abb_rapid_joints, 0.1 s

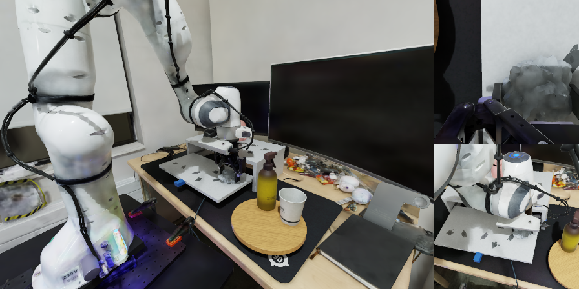R joints -6 7 -12 -148 3 155 -13, 421 -143 73, -1 2 -100, 16 99 1, 75. Camera -139 -500 449, 76 56 -33, 58 -81 -5
MoveAbsJ [-6.2,7.3,-12.2,-147.6,2.8,154.6,-12.9], vmax, fine, tool0;
g_MoveTo 75.1;

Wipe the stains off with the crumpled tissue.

MoveAbsJ [-5.7,9.3,-12.3,-148.2,2.9,158.5,-11.1], vmax, fine, tool0;
g_MoveTo 35.5;
